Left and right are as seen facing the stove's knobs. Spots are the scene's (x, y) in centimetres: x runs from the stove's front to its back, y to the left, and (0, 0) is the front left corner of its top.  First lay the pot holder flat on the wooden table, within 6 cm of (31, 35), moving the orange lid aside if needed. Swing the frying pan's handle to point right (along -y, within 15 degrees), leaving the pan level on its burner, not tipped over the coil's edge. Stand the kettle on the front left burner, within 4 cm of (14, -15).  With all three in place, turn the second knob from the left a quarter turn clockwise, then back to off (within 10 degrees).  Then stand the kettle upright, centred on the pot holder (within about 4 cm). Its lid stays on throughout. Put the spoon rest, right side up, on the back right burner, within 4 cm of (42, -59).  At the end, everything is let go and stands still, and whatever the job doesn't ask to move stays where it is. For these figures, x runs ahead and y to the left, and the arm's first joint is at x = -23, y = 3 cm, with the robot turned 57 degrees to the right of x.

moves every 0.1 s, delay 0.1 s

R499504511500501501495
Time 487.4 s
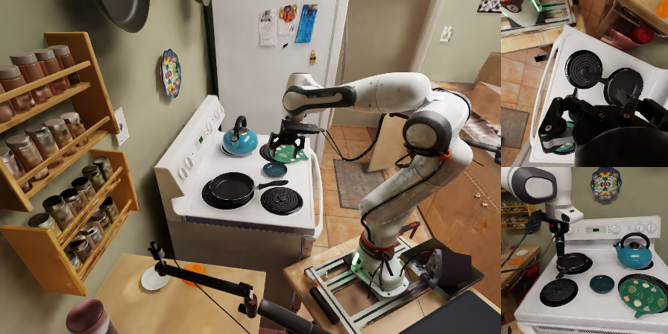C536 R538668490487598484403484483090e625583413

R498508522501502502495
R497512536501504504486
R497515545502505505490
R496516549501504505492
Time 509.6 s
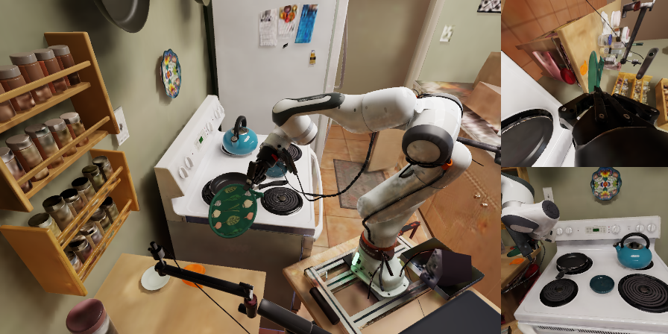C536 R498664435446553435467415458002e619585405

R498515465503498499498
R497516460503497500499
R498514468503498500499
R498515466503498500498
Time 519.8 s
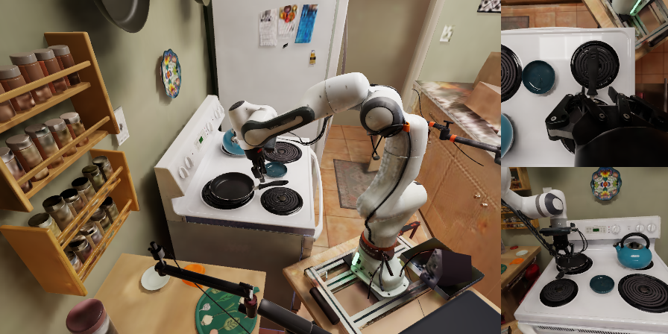C536 R518689487532595497483503401059e601588442

R498505503496500498500
R499505502496500498500
R499505502496500498500
R499505502496500498500
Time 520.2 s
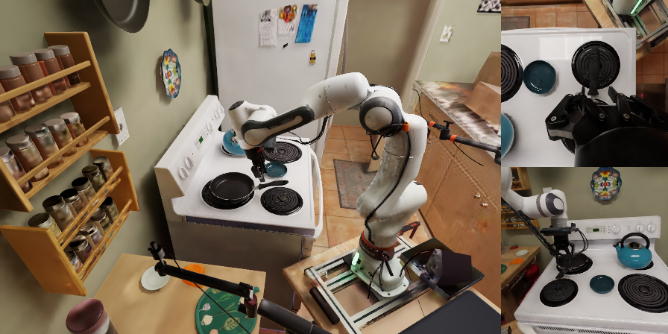C536 R518689487533594497483503401059e601589443

R498505502496500499500
R498504502497500499500
R498502501
hold
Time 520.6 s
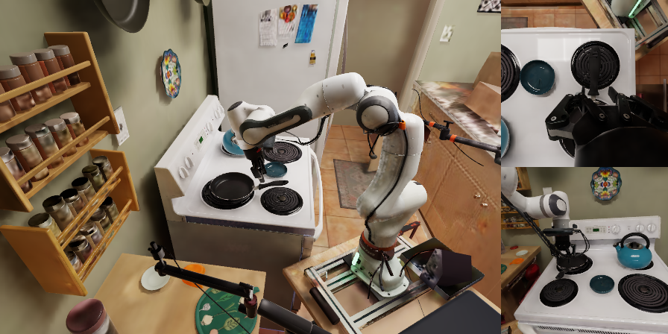C536 R518691488534594494483500401059e600590446

hold
R501498499
R501498499
R502499499
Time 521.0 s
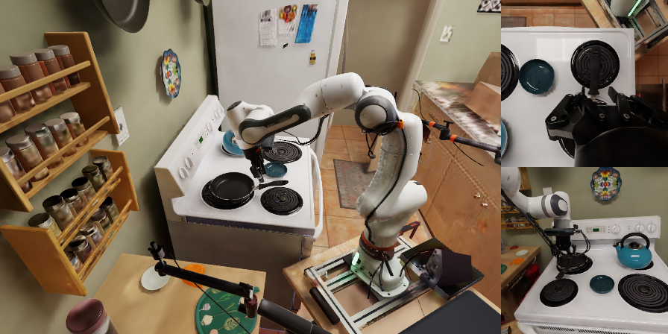C536 R517690488534594493483499401059e599590447

R502499500
R503499500
R503499500
R503499500
R506509500
R509517499
R509518499
R507520499
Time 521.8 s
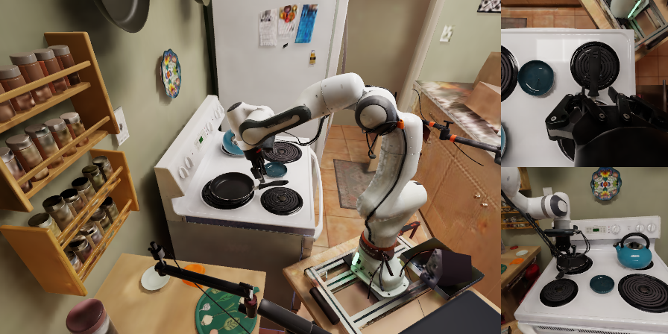C536 R519692487536593493483499401059e599590447

R505520500
R504520501502499503500
R503518501502499503500
R502515501502500502500
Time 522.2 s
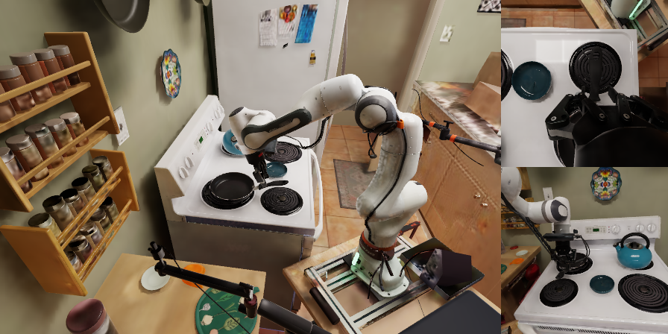C536 R521697487536593493483499401059e600590447

R502513502
R502513502502500503500
R501514502501500503500
R502513502
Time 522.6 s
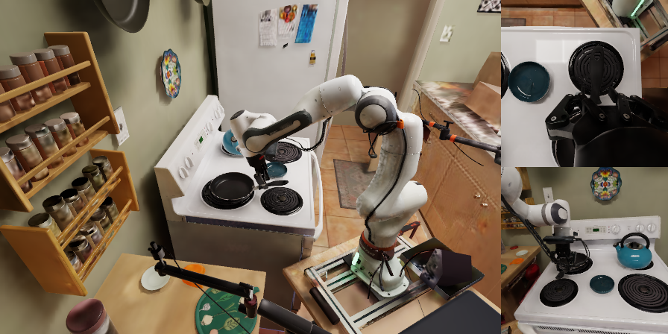C536 R522699487536593493484499401059e600590447

R501510502
R499508502
R498507502502500503460
R498506502502499503460
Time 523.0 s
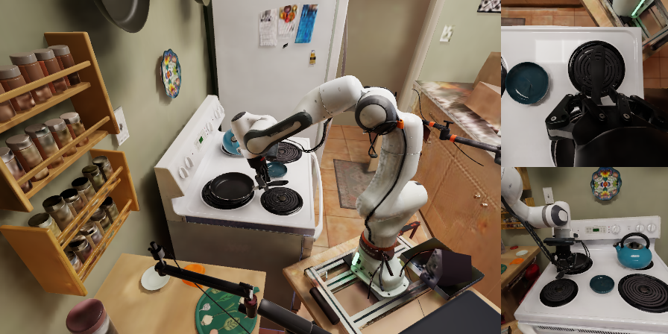C536 R523701487536593493483499401056e600590447

R498506502502500502460
R498505502502500502460
R499504501501500502464
R500502501501500501474
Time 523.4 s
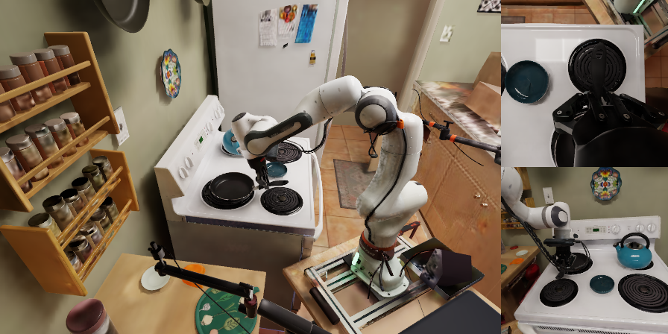C536 R522701487535594494484499401026e600590447

R500502500501500501475
R500501500500500501475
R499501500500500500475
hold
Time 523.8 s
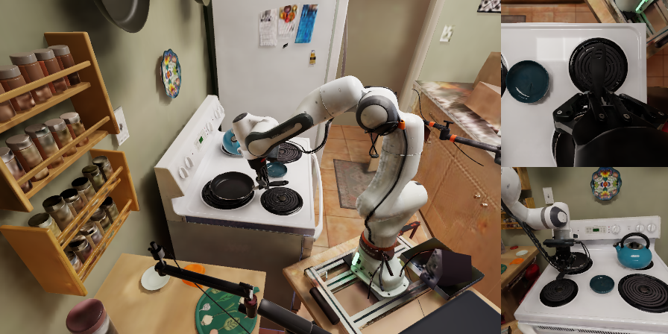C536 R522702488534594495484501401025e600589446

hold
hold
hold
hold
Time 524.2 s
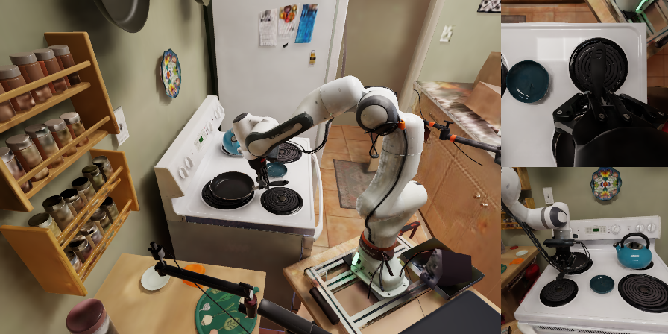C536 R522702488534594495484501401025e600589446

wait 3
R499500504499496500490
R499500510499492500490
R499499521499485500490
R498498530499479500490
R495498536499475500490
R491498539499474500490
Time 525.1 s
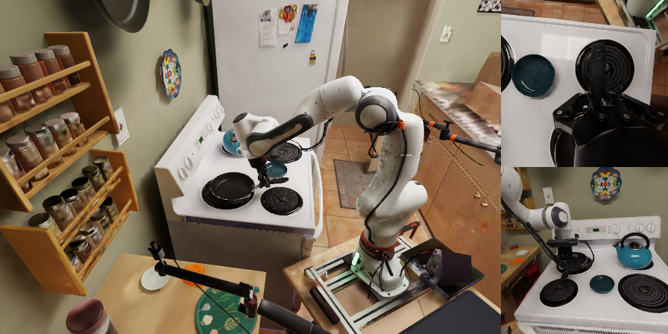C536 R523702493535594501501500400025e600590448

R488498540499473501490
R485499541499473501490
R482499541499473501490
R480499540499473501490
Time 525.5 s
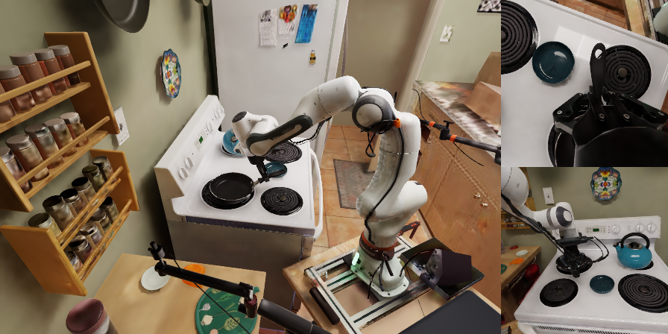C536 R521702504534593510527500404025e599592451

R476499539499473501490
R474499538499473501490
R472499537498472501490
R470499536498472501490
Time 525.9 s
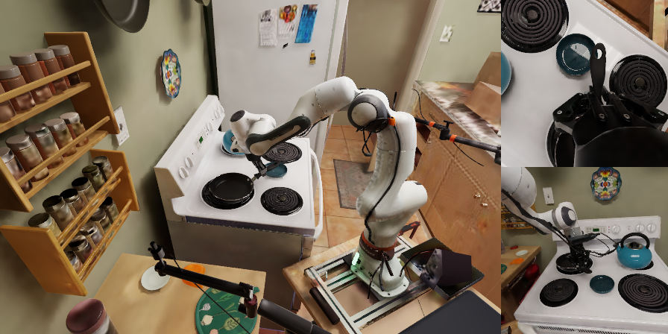C536 R516702514531593519552500414025e597594456

R467499534498472502490
R465499532499473502490
R463499530499473501490
R462498528499473501490
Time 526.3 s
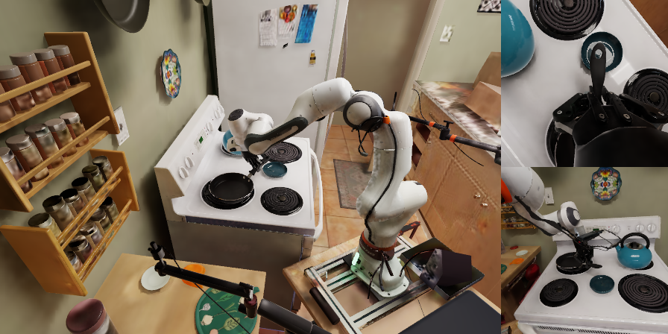C536 R509702523525593526573500431025e595597460

R459498526499473501490
R458499525498473501490
R458499523498473501490
R461499520499475501490
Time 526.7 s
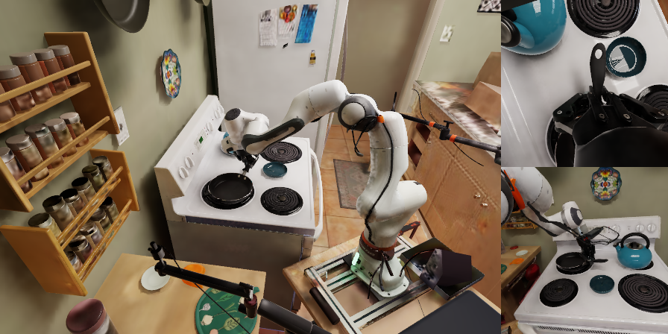C536 R499702529517594531588499453025e593601465

R467499516499480501490
R471499513499483501490
R474500510499486501490
R476500509499487502490
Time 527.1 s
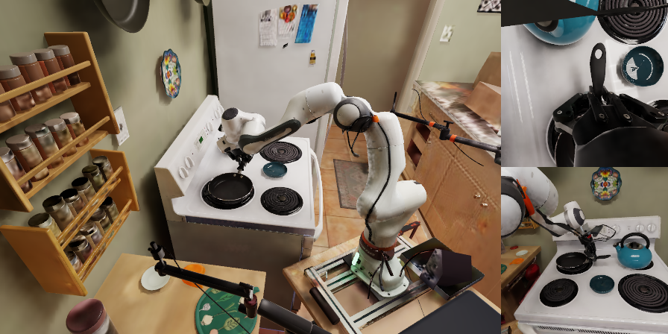C536 R493702532512593533595499468025e591603467

R479500508499489502490
R481500507499490502490
R482500507499491501490
R482500507499491501490
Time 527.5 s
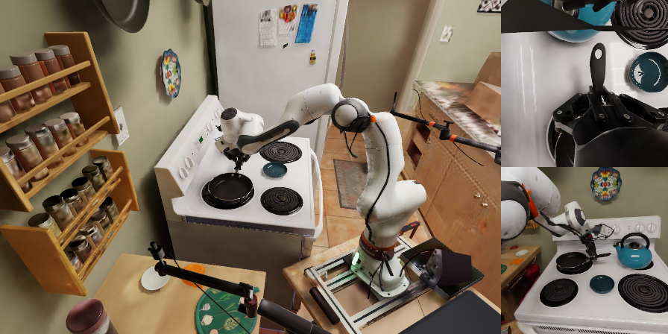C536 R488702533509593534598499479025e590605469

R482500506499492502490
R485500506499494502490
R488500505499496502490
R490500504499497502530
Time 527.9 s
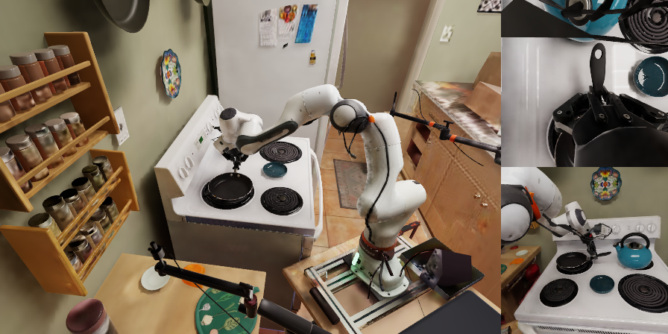C536 R486702534507594535599499484025e589606470

R491500504499498502530
R492500504499498502530
R494499504499498501521
R497499503499499501512
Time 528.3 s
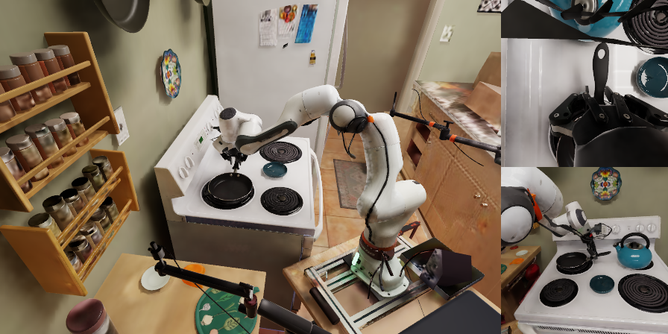C536 R484703534505594534599500486052e589607470

R499499502
R502499501
R503499500
R502499500
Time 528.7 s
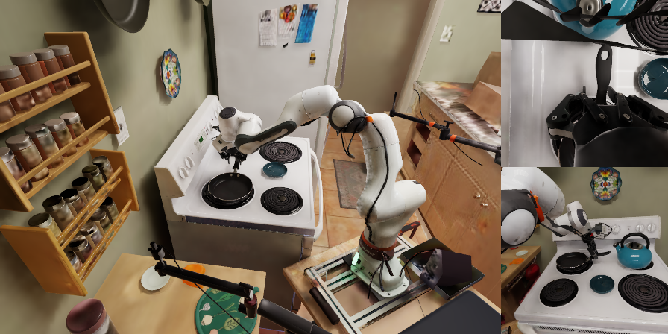C536 R483702535504594534599500486055e589608471

R502500499
R502500499
R502500499
R502500499
R502500499
R502500499
R502500499
R502500499
R502500499
R502500499
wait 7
R501488498501501500500
R500477498502501501500
R501458504504502503500
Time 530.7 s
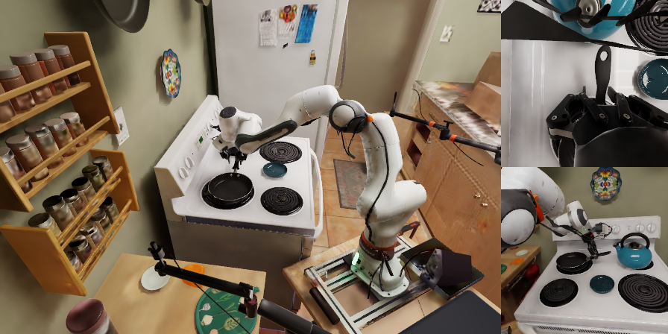C536 R483701535504594535599501486055e590607470

R503445511505504504500
R505438522505505505500
R506436530504506506500
R506439539504505506505
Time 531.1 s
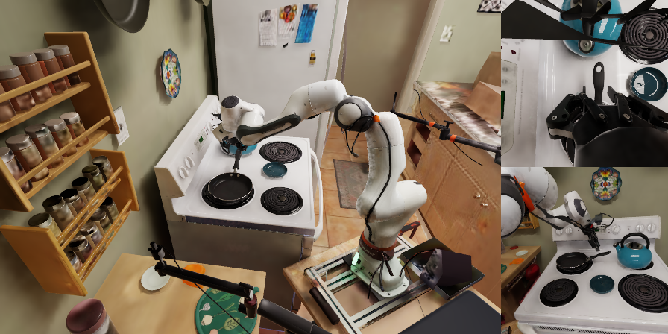C536 R484686539500591541598507484055e592603467

R505444545503505505505
R504452552503505505506
R503459557503505506500
R502472556502504505500
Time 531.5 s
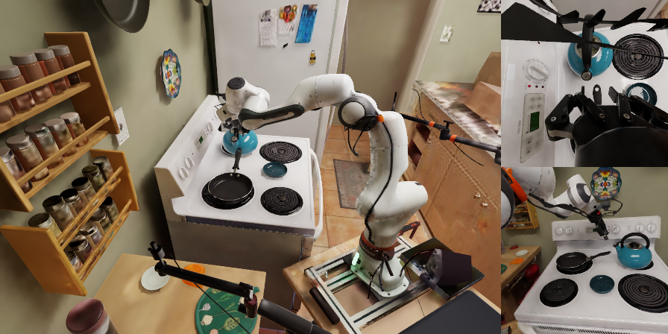C536 R486668553497588547597514480061e594601466

R500483554501504505500
R497492551501503505500
R494500537500502504500
R492502536500501503500
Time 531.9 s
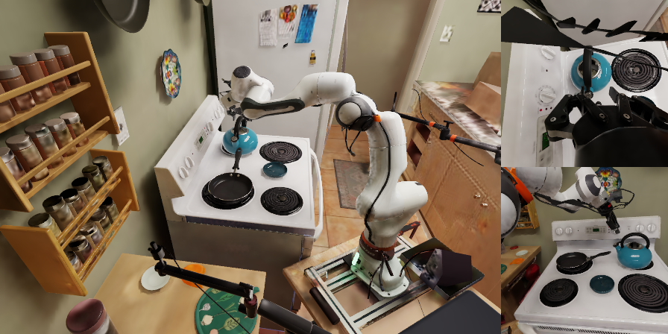C536 R490660569495586551595520476062e594603469

R491501534501501503500
R491500535502501503500
R491501533502501503500
R490502529501500503500
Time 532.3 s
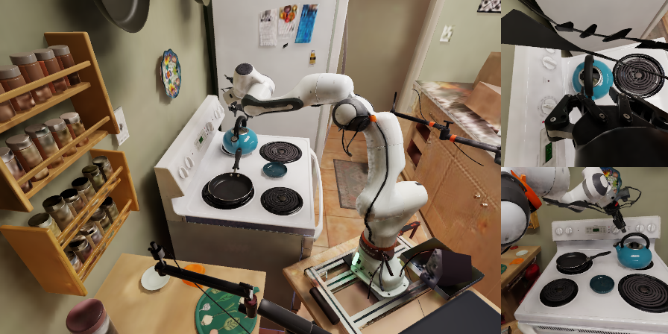C536 R491658576494585552594522475062e593606472

R489504523
R489504520501500502500
R490504518
R490504518
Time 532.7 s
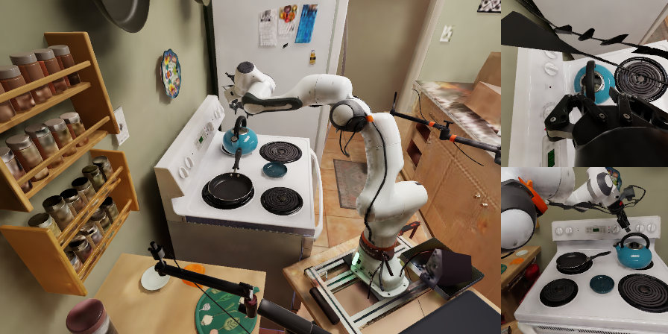C536 R491658580493585553594524475062e592608474

R491504519501500502500
R492504519
R492505518
R491506515
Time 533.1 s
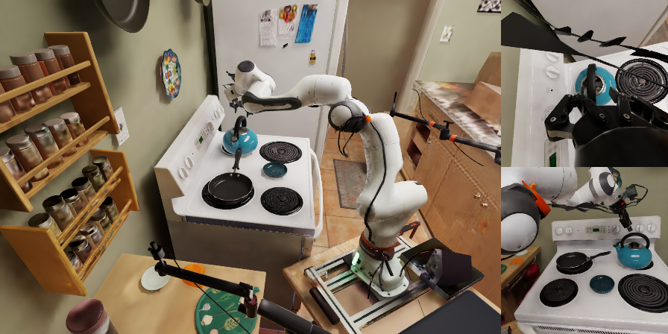C536 R491657583492584553593525474062e592610475

R491506512
R491506510
R491506509
R491506508
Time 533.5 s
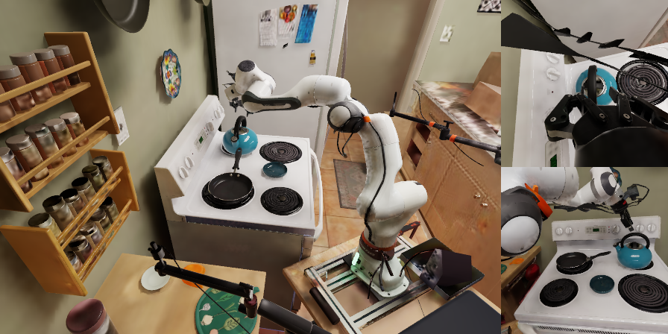C536 R491657584492584553593525475062e591611476

R492507508
R493506508
R495503507
R498499505
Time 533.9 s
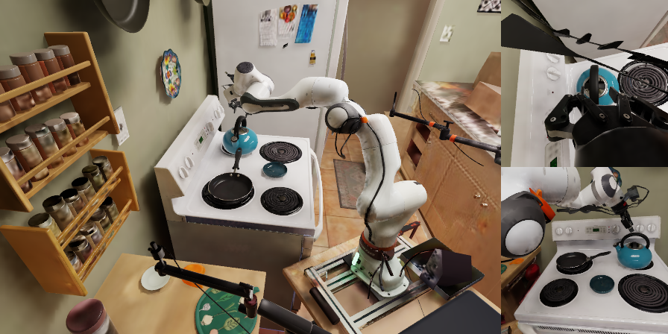C536 R489659586492584553593525475062e590613477

R500497502
R501497500
R501498498
R501500498
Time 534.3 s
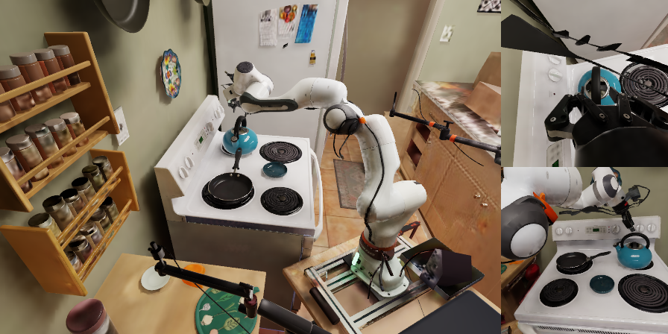C536 R488658587491584554593526475062e589614478

R502501498
R502501498
R502501498
R502501498
R502501498
R502501498
R502511503
R501520508
R500529512
R498534516
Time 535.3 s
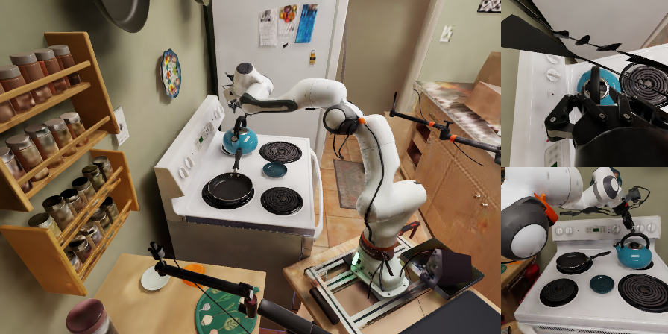C536 R489662588493585553594524474062e588615479

R495530516
R493524516502500502500
R492513512502500503500
R491504509502501503500
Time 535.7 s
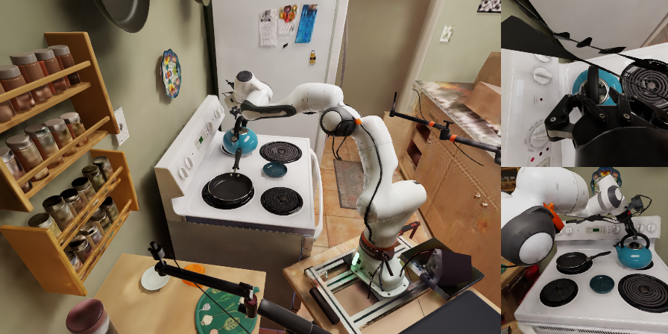C536 R490671591494585552594522475062e588618481

R491498506502501504460
R492496505502501504460
R493497505502501503460
R494498505502501503460
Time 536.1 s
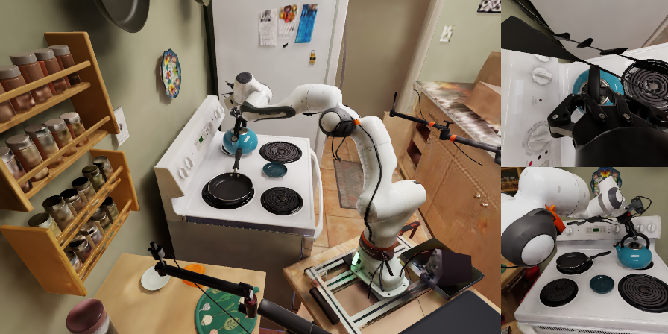C536 R489671591493584553594523475040e587619481

R495499505501501502461
R498501504500501502471
R498501504500501501471
R498501503500501501471
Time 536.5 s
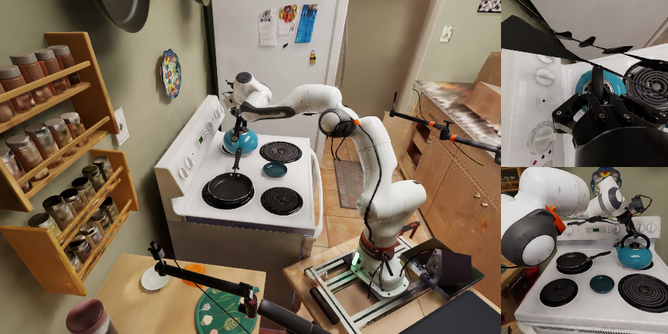C536 R488671592492584554594525475029e587619481

R499501502
R499501500
hold
hold
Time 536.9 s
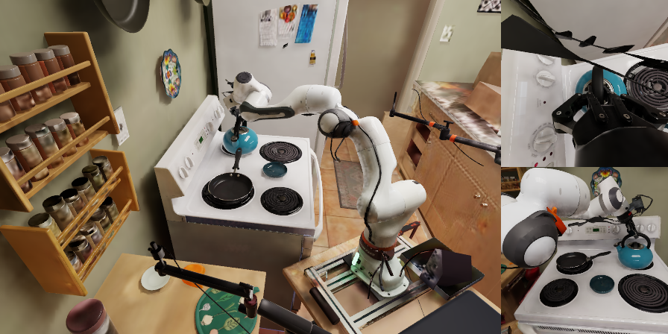C536 R488671593492584554593526474029e586620482

R500494499
R500486499
R503477501
R506467502
R508462502
R509457502
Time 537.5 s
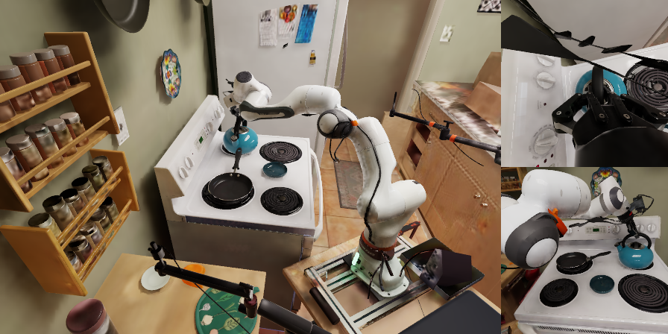C536 R489670594493584554592526472029e586621482

R507461499
R505466497500497499490
R503472495500497499490
R502474494500497499490
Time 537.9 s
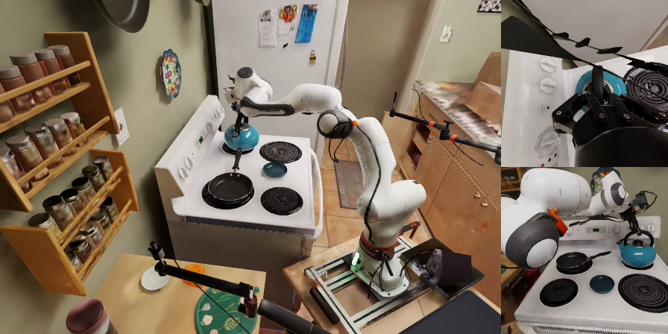C536 R490666596493584554592527472029e586621482

R502475494500497499490
R502475494500497499490
R503477494
R504482495
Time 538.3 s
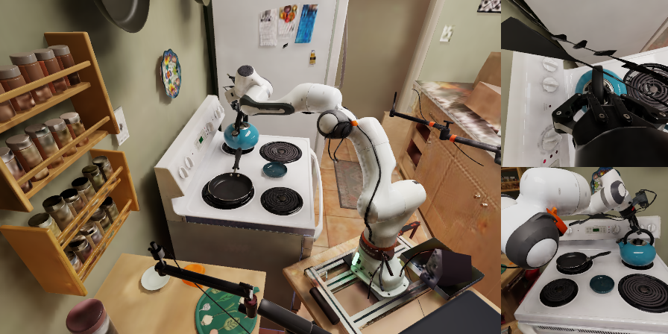C536 R490663595491584554593526474029e586621481

R504489496
R503496497
R502502499
R501505499
